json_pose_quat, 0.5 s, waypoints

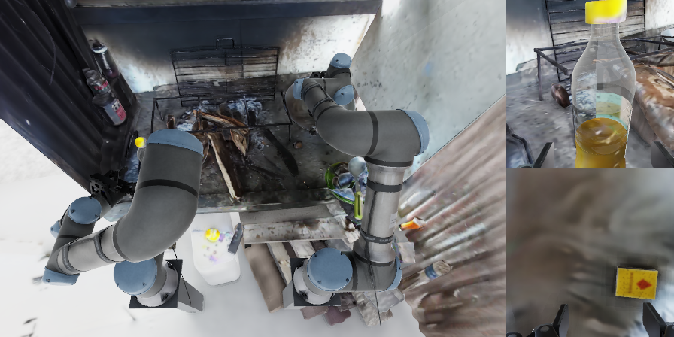R 756 -379 78, 11 8 -99, 61 -79 0, 70. L 365 374 157, 86 -40 -31, -43 -90 -6, 87. Camera -157 -43 1016, 53 -2 -85, -1 -100 1
{"right": {"position": [0.756, -0.379, 0.078], "rotation": [0.022, -0.944, -0.323, -0.066], "gripper": 0.070}, "left": {"position": [0.365, 0.374, 0.157], "rotation": [0.107, 0.786, -0.197, 0.576], "gripper": 0.087}}

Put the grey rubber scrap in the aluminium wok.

{"right": {"position": [0.566, -0.241, 0.137], "rotation": [0.009, -0.880, -0.475, -0.019], "gripper": 0.069}}
